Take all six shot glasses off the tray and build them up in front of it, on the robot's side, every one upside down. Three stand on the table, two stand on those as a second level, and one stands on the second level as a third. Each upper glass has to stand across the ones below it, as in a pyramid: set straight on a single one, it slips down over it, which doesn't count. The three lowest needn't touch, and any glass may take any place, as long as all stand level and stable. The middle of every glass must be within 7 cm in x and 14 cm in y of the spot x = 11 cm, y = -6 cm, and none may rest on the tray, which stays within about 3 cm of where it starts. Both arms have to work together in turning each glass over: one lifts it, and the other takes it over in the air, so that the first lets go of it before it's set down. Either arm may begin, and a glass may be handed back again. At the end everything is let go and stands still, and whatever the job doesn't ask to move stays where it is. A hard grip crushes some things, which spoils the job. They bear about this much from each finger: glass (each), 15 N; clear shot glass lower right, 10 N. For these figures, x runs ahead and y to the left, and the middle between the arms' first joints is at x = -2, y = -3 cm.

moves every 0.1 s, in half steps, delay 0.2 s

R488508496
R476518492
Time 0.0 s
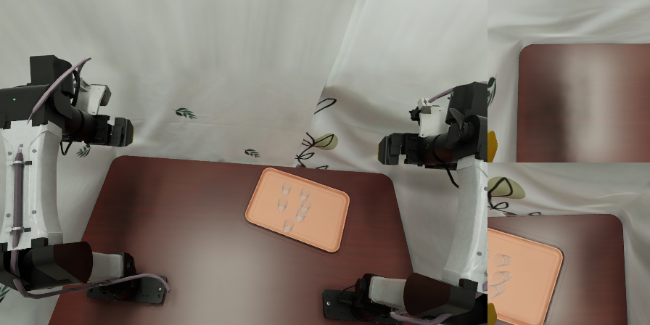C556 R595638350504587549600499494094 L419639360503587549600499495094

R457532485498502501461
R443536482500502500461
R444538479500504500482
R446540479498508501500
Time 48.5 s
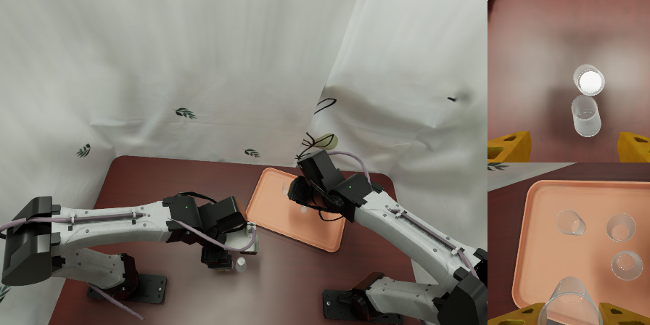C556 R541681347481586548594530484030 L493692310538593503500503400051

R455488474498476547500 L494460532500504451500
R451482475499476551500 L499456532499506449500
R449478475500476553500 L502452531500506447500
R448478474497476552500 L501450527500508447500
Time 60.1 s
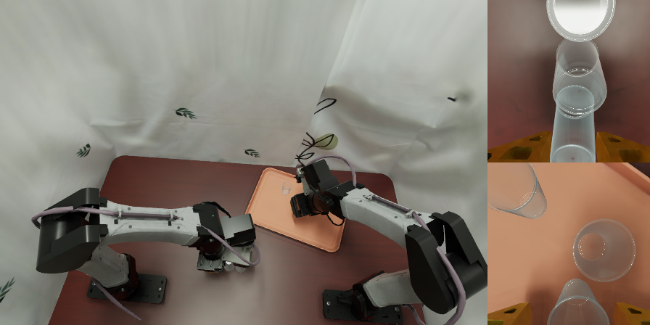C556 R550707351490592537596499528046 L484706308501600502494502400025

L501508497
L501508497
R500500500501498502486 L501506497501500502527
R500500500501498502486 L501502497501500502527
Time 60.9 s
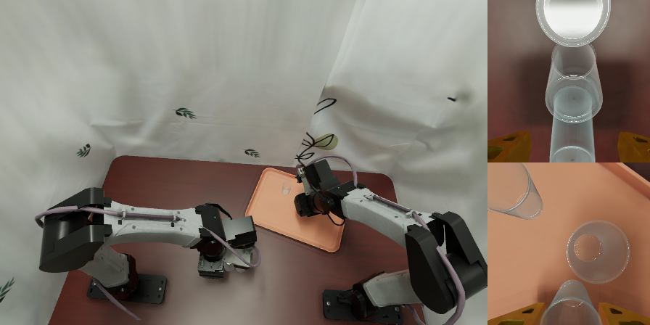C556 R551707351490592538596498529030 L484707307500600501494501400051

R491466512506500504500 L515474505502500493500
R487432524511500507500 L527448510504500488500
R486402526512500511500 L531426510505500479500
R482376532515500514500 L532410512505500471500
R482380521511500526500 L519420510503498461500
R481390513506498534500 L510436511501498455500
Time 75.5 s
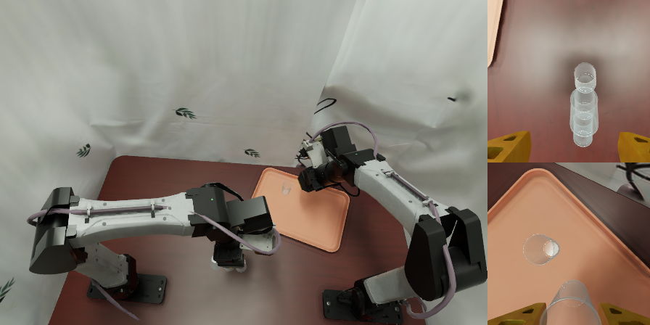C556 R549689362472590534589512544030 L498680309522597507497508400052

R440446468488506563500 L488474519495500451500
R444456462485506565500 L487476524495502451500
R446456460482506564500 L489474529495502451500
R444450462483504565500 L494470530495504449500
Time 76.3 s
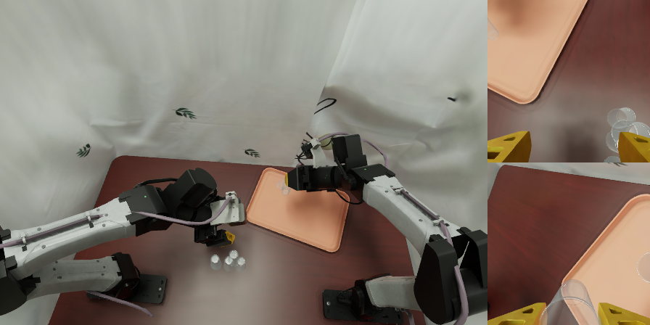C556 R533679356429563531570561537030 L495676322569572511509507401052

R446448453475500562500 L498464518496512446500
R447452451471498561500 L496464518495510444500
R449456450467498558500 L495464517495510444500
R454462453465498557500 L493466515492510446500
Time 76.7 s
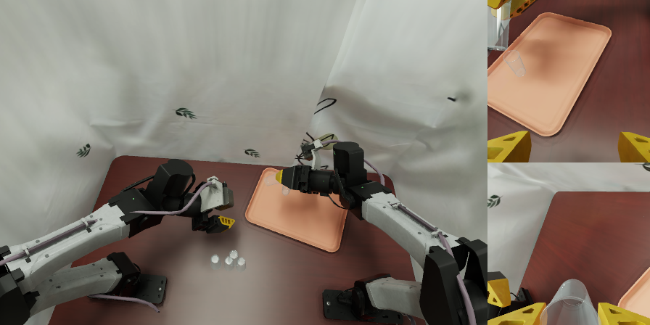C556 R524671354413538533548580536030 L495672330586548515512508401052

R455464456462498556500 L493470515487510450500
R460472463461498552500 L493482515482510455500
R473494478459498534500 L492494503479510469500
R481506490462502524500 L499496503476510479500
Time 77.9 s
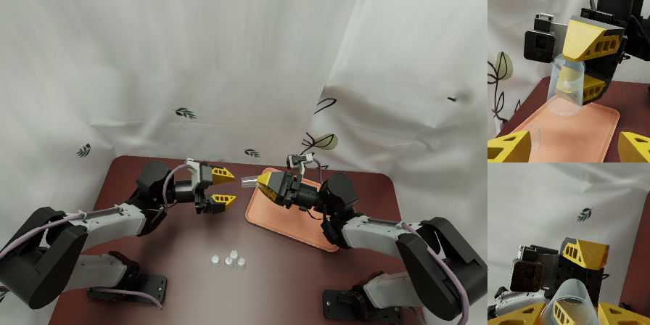C556 R510660344405495530501598520030 L496664341599502512512499401052

L509468514
L508470512
L507472513
L506474511
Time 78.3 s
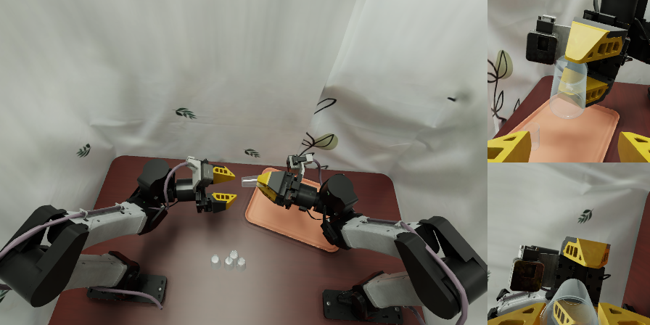C556 R510660344405494530500598518030 L496663342599502512512498401052

L505474509
L505476509
L505474509505500496500
L505480507
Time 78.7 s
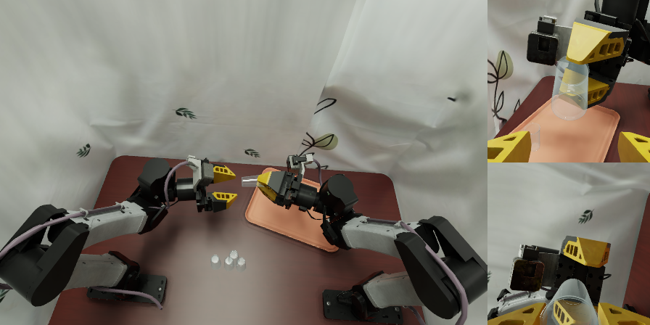C556 R510660344405494531500598518030 L496663342599502512512497401052

L501488504
L501494502
hold
hold
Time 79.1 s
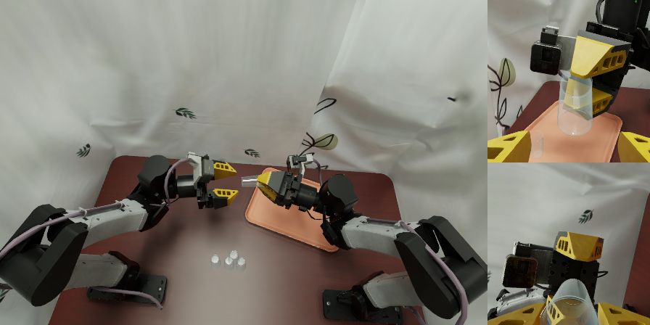C556 R510660344405494531500598518030 L497661343599500512512499401052

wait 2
L508500499
L517500500
L529502503
L534502507
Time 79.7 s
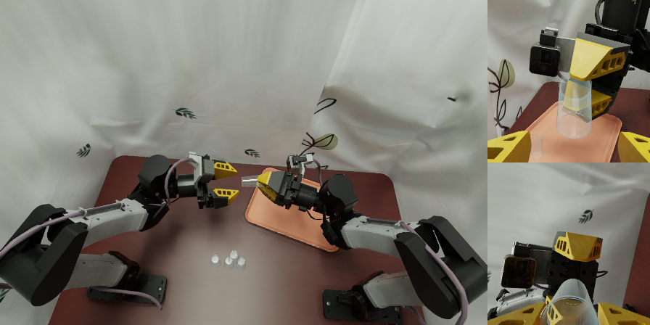C556 R510660344405494531500598518030 L498660343599500511511499401052

L529500509
L520500510
L510498509502496499485
L505498509502496499485
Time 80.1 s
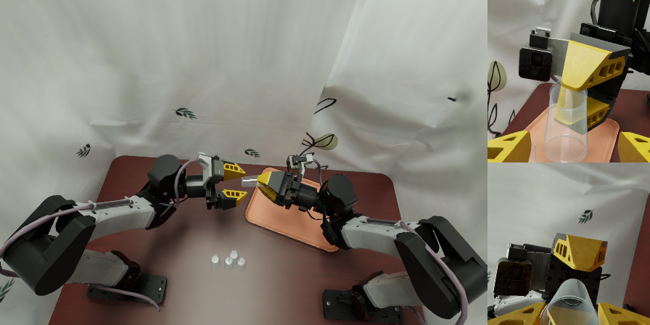C556 R510660344405494531500598518030 L503661342600501510510499400052

L502500506502496499493
L501500504
hold
hold
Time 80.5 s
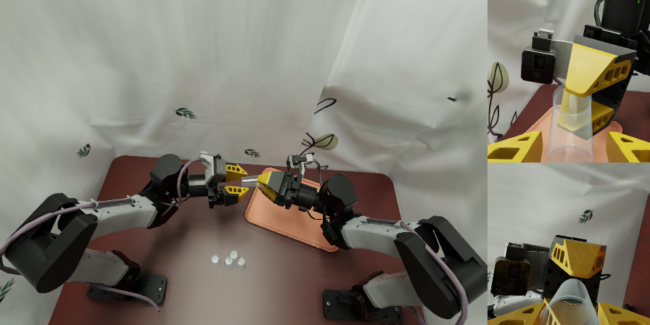C556 R510660344405494531500598518030 L504660343599500511511499401037

L501502502500498500486
L501502502500500500486
L500502500500500500494
hold
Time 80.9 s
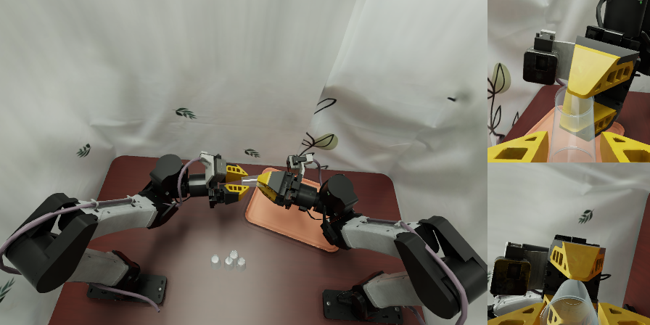C556 R510660344405494531500598518030 L504660343599500512512499401028

hold
hold
R499500498500500500540
R499500498500500500540
R506498500500500500520 L493502498
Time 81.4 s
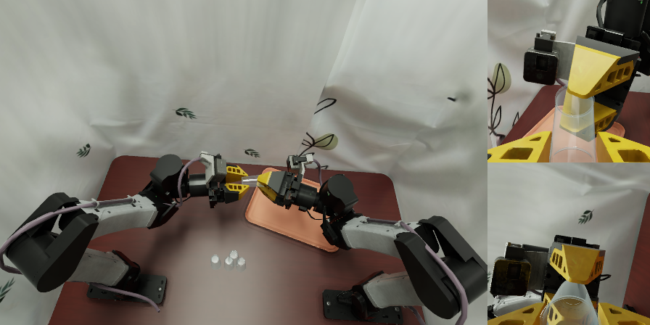C556 R510660344405494531500598518040 L504660343599500512512499401025

R516500503 L487502498
R532500506502500493500 L472504493500500506500
R547500507502500487500 L459504487500502513500
R548500509508498474500 L453504474504504524500
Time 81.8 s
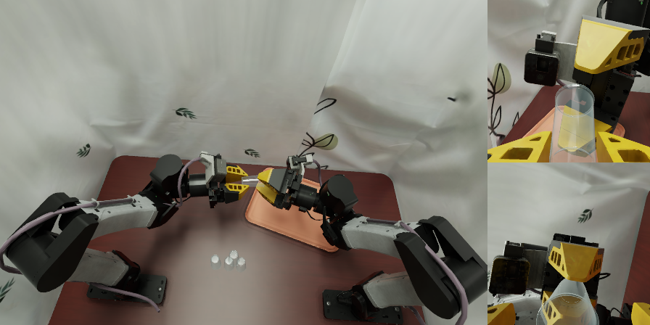C556 R511661344405495531500599517070 L504661344599501512512498401025

R541498507515496465500 L456506460509508531500
R529490515526494459500 L468498452517512536500
R521476524537492460500 L475484454525512536500
R519478531540492456485 L478486455530512536500
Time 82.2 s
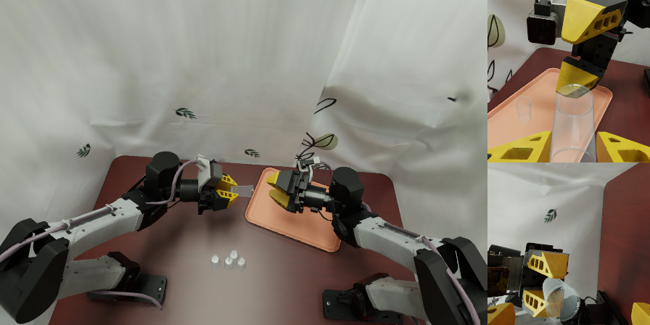C556 R519670345406517530519598505070 L496667339597522511513488402025

R521484535539492454485 L479492459531512540500
R523488543538494453493 L479500463527510541500
R525494548538496451500 L479502465526508544500
R527504552533498450500 L477506466522506545500
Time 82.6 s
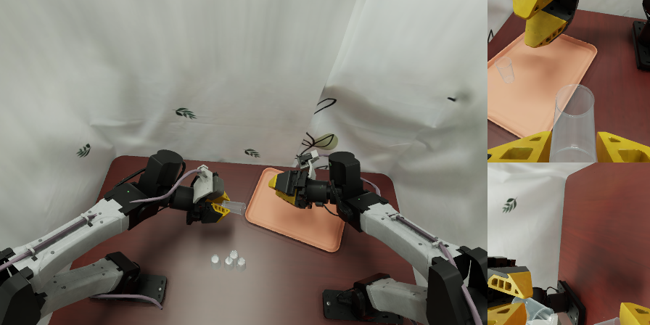C556 R522673346412539526543590511056 L492669329589546505509492401025

R529510551530500447500 L476508468520506546500
R529510551528500446500 L475510471518504545500
R528512550526500446500 L474512469516502545500
R525512548523498445500 L474516469513500549500
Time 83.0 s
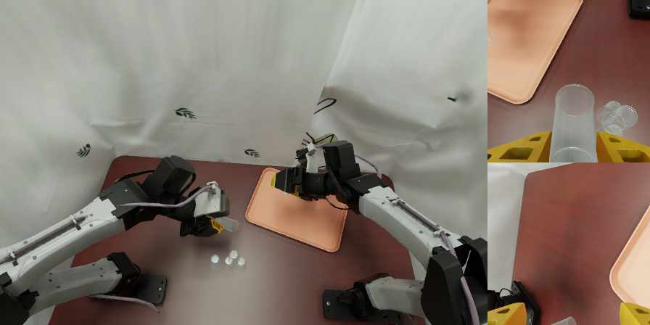C556 R526678351427562527568571519056 L488673319570571501503499400025

R527514546521500446500 L473520471511498549500
R527514548521500444500 L479518482508496548500
R529514547519502445500 L483514489508494548500
R531514546518502443500 L492512496508494548500
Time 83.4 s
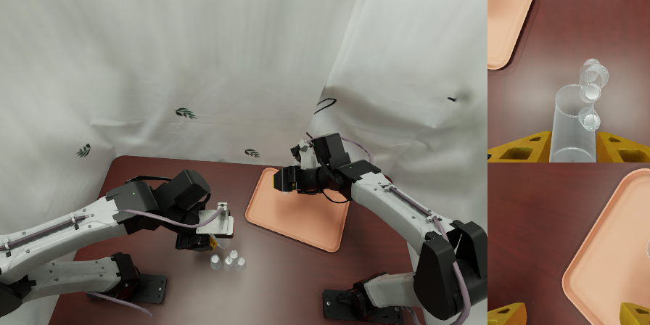C556 R529683355443577529582551524056 L484676312550587500497502400025

R533514546516502443500 L496510499506496549500
R533514546517502445500 L499510503506496547500
R534514548518502447500 L503508501506496547500
R529518541515504457500 L504510501506496540500
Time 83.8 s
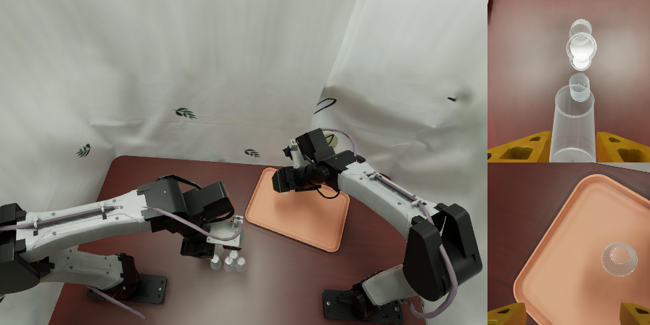C556 R533689359467589531593525528056 L483679309522598501494502400025

R523520536511504466500 L504514501506496534500
R516508528510504480500 L501510502505496520500
R507504527509504488500 L503514501503496509500
R502502525509502495500 L503514501504498505500
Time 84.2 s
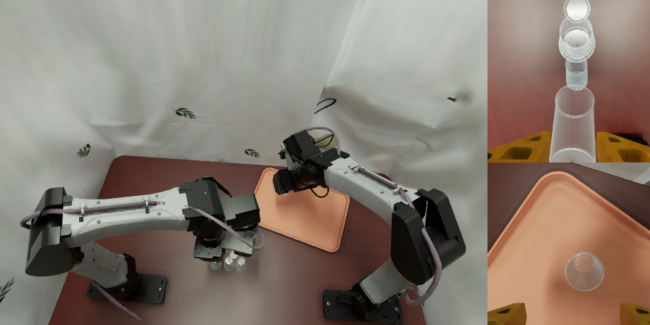C556 R537695362486593533596504529056 L484682308499600502493502400025

R500510519506502498500 L504520499
R500508513 L501518497
R504510505 L497520497
R507512502 L492522496499496504500
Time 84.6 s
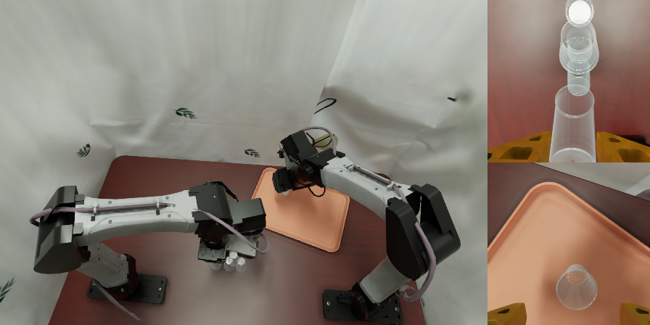C556 R536697365488592537596501529056 L486684308497600504493504400025

R507514502 L490528497498496507500
R507514502 L488530496499498509500
R506510500 L487526494499498509500
R506508500 L487522494498498507500
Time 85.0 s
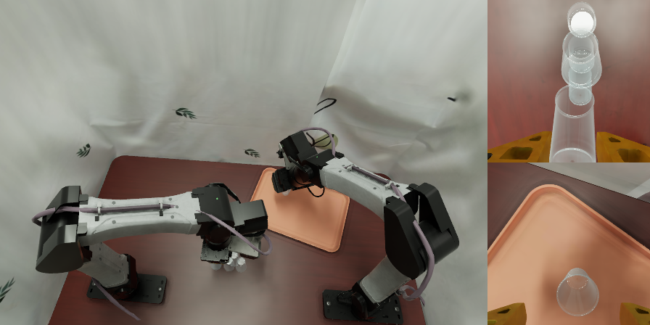C556 R536698366488592537596501529056 L487686308498600504493504400025

R507506502 L486518496498498507500
R507506502 L486516496498498507500
R507506502 L484514497498498507500
R506504500 L484514497498498507500
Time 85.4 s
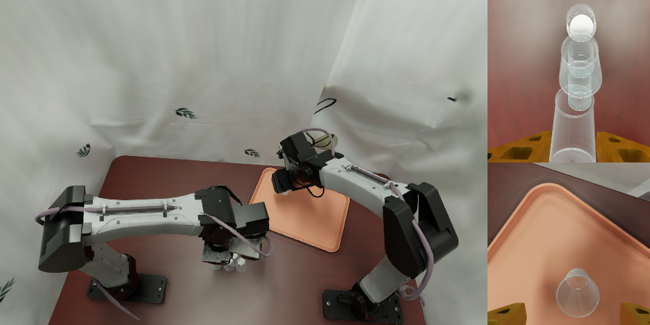C556 R536698366488592537596500529056 L488687308498600504493504400025

R504502501 L484514497498498507500
R504500501 L484514497498498507500
L489510498
L493504498
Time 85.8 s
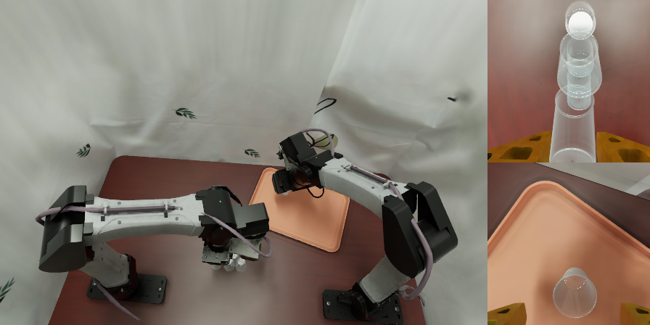C556 R537699366489592537596499529056 L487688308496600504493503400025

L496502499
hold
hold
hold
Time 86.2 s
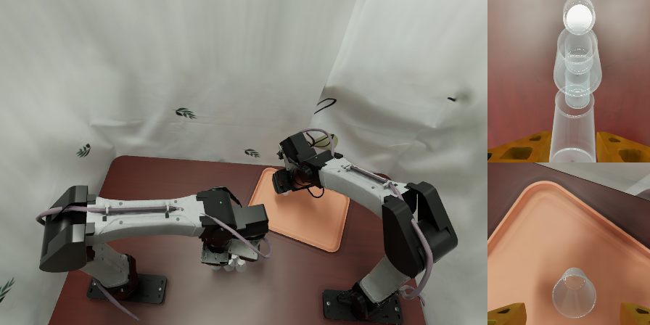C556 R537699365490592537596499529056 L486689308495600504494503400025

hold
R499508503 L502504499
R499516504 L504510499
R500528506 L503516497
R499536504 L508520497
R499536503 L507518495
R501534502 L507516495
R501522502 L505512496
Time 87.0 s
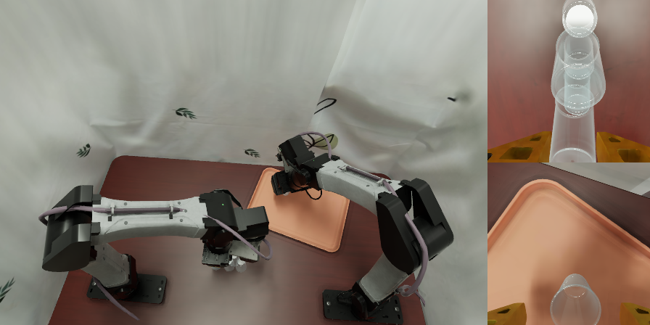C556 R537703366489592538596499529056 L487692308494600503494503400025

R501514502 L503508497
R499506503500500500486 L503504497
R499502504500500500486 L503502497
R501502502500500500493 L503502497
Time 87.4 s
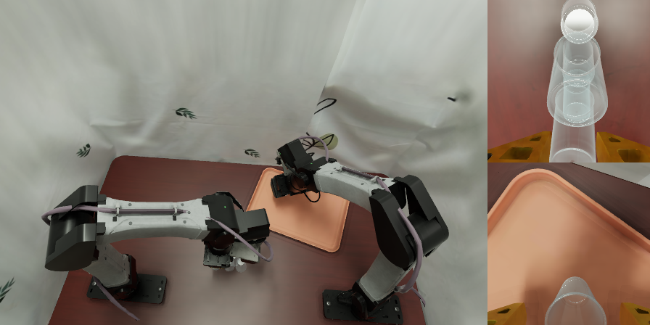C556 R537707366490592537596499529052 L487693308494600503494503400025

L503502497
L503502497
L503502497
R501500502500500500486 L501502497499502498527
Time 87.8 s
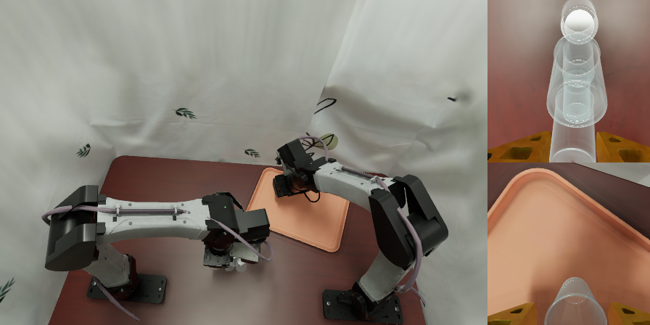C556 R537707366490592537596499529042 L487693308494600503494503400025

R501500502500500500486 L499502498500500500527
R501500502500500500494 L499500498500500500513
hold
hold
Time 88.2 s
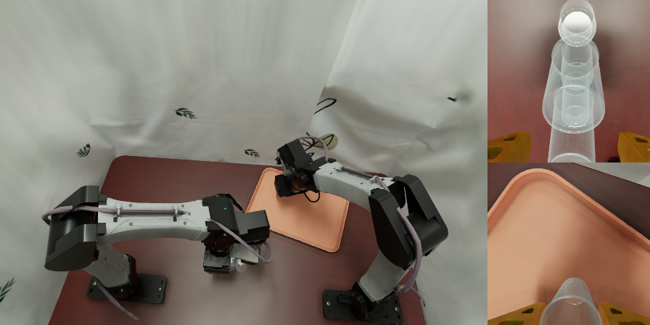C556 R537707366490592537596499529030 L487694307494600504494503400052

hold
R494464513508500504500 L511472502502500493500
R486428522513500506500 L521446505502500487500
R485398518512500511500 L524426507503500480500
R484370516514500514500 L524414508503500471500
R483366506511498526500 L512422511503498461500
R482376498509498537500 L508434510501498453500
